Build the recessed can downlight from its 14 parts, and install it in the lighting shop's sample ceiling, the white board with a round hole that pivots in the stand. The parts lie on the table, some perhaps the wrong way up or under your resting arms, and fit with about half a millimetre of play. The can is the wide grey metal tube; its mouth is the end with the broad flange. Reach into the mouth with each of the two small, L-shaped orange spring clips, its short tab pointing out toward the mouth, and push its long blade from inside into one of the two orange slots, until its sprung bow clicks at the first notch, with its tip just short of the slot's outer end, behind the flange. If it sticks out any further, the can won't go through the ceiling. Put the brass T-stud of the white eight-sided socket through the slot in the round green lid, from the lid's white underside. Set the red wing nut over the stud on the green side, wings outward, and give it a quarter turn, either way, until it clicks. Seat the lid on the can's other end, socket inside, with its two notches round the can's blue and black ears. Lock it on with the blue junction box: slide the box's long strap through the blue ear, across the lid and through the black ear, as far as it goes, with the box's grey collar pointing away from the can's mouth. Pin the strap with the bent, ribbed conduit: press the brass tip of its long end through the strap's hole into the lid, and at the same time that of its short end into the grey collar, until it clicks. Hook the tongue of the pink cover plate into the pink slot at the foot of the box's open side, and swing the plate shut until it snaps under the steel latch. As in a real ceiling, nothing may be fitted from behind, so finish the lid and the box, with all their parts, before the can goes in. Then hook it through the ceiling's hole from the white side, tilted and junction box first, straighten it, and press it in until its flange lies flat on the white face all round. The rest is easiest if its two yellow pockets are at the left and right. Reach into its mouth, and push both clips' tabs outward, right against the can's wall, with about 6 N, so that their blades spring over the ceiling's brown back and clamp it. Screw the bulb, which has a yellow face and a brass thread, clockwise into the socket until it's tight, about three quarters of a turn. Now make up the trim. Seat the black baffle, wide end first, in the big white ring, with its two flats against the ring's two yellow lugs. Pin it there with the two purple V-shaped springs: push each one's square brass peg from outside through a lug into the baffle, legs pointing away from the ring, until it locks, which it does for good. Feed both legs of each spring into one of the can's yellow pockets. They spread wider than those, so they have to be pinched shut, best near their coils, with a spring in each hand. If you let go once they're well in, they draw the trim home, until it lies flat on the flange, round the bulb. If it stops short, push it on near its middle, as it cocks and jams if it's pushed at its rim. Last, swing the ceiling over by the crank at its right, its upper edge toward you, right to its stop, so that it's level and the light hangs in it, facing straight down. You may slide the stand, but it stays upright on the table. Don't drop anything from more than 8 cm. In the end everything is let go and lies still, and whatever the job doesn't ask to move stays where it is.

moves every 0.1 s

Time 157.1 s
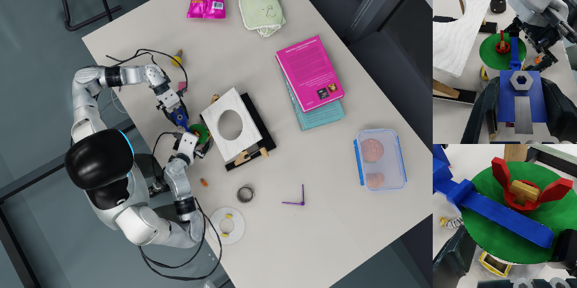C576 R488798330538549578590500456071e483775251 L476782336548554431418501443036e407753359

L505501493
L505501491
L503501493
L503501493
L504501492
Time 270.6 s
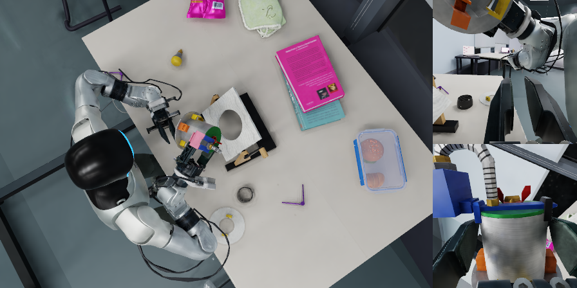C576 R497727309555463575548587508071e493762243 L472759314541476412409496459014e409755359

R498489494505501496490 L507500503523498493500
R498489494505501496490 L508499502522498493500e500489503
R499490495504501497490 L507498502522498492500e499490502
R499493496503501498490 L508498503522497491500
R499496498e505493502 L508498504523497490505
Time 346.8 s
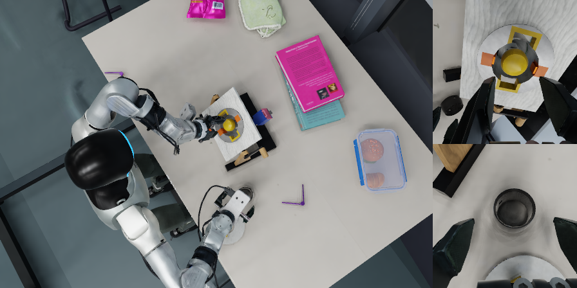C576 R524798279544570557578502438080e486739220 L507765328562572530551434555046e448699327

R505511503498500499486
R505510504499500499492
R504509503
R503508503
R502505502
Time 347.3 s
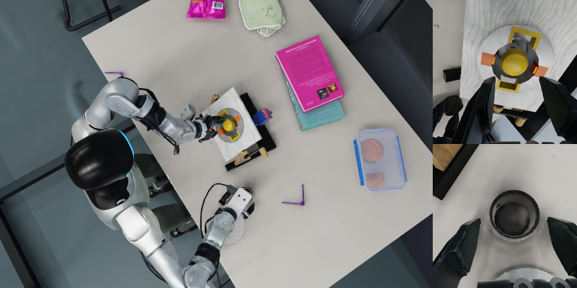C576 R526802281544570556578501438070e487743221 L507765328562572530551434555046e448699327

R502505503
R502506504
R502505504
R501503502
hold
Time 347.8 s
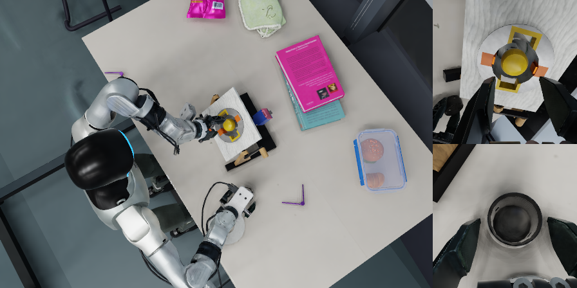C576 R527803282545570556578500437070e487746222 L507765328562572530551434555046e448699327

hold
hold
R500501501500499500473
R500500501500499500473
R499500500500500500486
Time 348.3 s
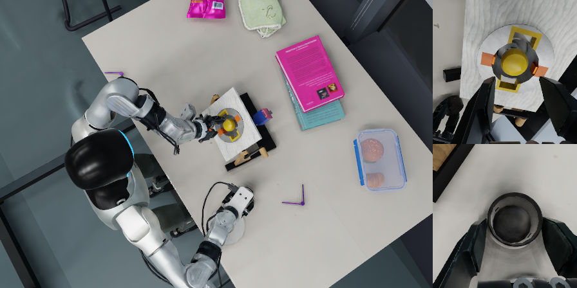C576 R527804282545570556578500438054e488746222 L507765328562572530551434555046e448699327

R499500500500500500489
R499500501500500500489
R499500500500500500489
hold
hold
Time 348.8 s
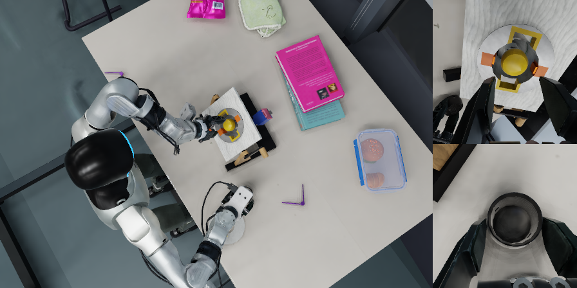C576 R527804282544570556578500438054e487745222 L507765328562572530551434555046e448699327

hold
hold
R497483495500498500490
R495465491500495500490
R486458480501488500490
R477461474502483501490
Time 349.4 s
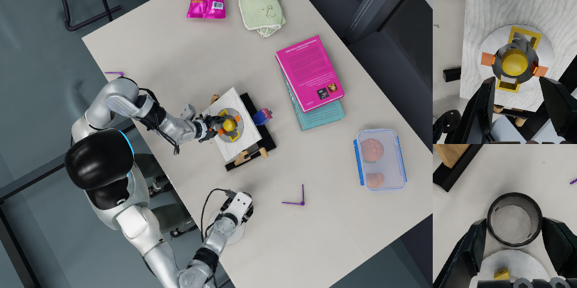C576 R524794274540572556583497445054e485733220 L507765328562572530551434555046e448699327

R475475472503481501490
R477484477505480500490
R483494480504485500490
R488503477501488499490
R489510479501490500490
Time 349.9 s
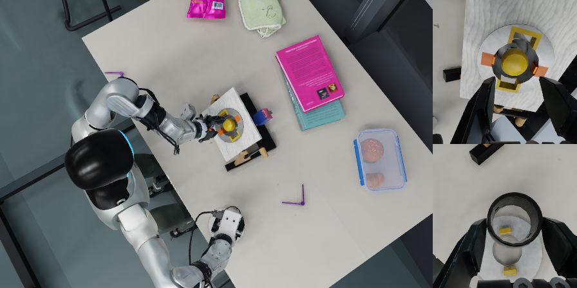C576 R515789264524570568594500467054e481719221 L507765328562572530551434555046e448699327

R490514478500492500490
R492513480499493500490
R493510483498494500490
R496508486498496500490
R497509490
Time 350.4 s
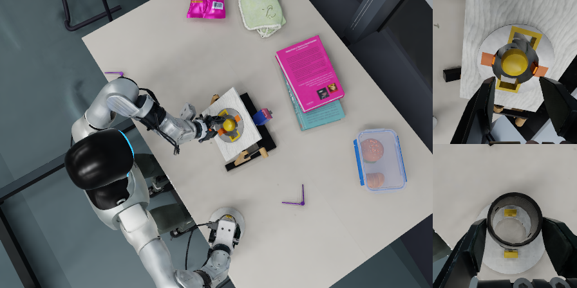C576 R512793259517569570597499477054e481723220 L507765328562572530551434555046e448699327

R499510492
R499511493
R500511493
R500512493
R500510493
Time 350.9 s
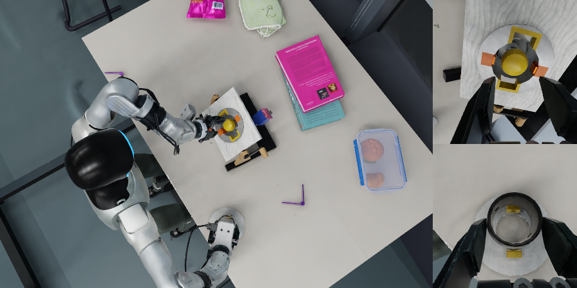C576 R511796259516569571598500478054e481726218 L507765328562572530551434555046e448699327

R501506493
R501504494
R501503494
R500503495
R501503495
R500503495
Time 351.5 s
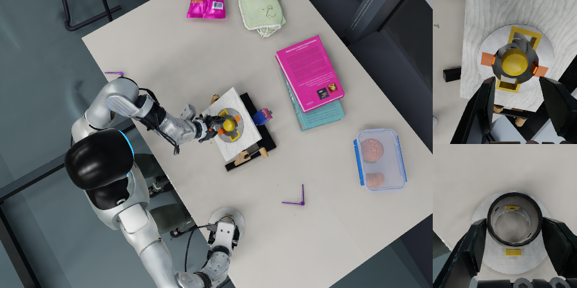C576 R511797258516570570597500478054e481727218 L507765328562572530551434555046e448699327

R500502496
R499501498
hold
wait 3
R501501501505500499490
R502503502510501499490
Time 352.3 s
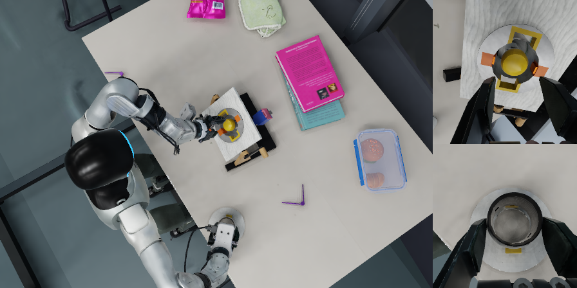C576 R511798257517568572597500476054e481728218 L507765328562572530551434555046e448699327

R503502501508501499490
R502500499503501499490
hold
hold
hold
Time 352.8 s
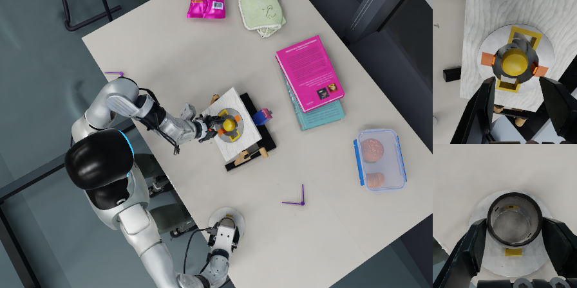C576 R511799257518564575597501475054e481731217 L507765328562572530551434555046e448699327

hold
R500499500502499500490
R501500501505499499490
R501500500507500498490
R500501500507500498490
R500500500507500498490
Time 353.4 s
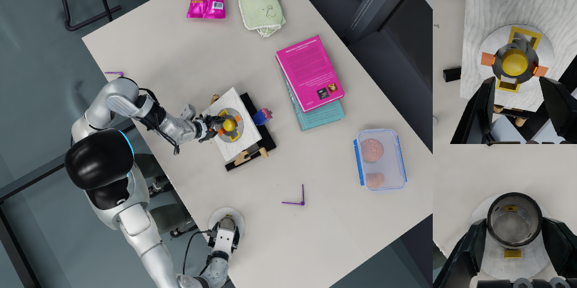C576 R512799258519557580597501476054e480735216 L507765328562572530551434555046e448699327

R501500501507500499490
R501501500504500499490
R501502500
R500503500
R499505500
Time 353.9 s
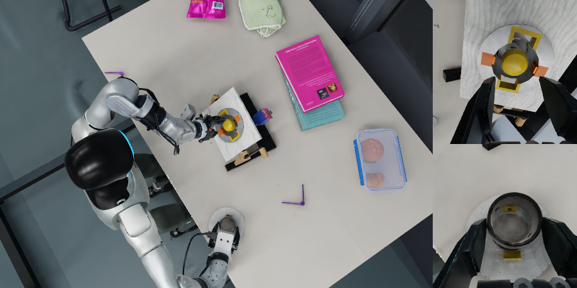C576 R512800257520554582597501475054e480738215 L507765328562572530551434555046e448699327

R499503500
R499502499
R498500499
R498500498
R498502499498499501490
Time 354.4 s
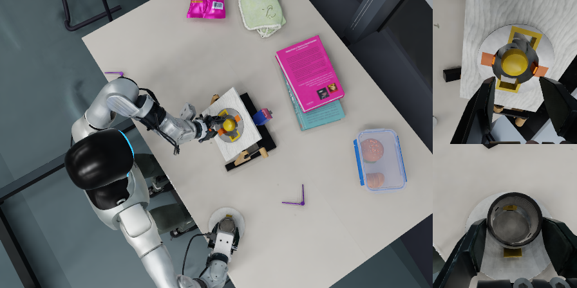C576 R512800257520554582597501475054e480738215 L507765328562572530551434555046e448699327

R499502499495499502490
R499503500493499502490
R498503500493499502490
R498505501494500502490
R498506500494500502490
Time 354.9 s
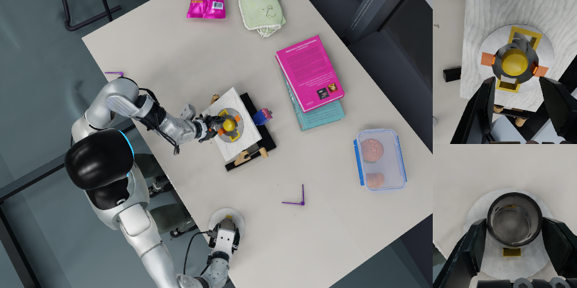C576 R512801257519561577597501475054e481735216 L507765328562572530551434555046e448699327

R498507500496499502490
R498509499497499502490
R497511498498500502490
R496512497497500502490
R496511496497500503490
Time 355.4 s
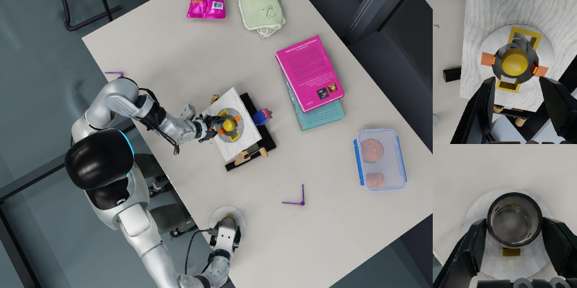C576 R513801258519560578597499477054e481736216 L507765328562572530551434555046e448699327

R495511496497500503490
R495511495497501503490
R495511495496501503490
R495511495496501504490
R494511495496501504490
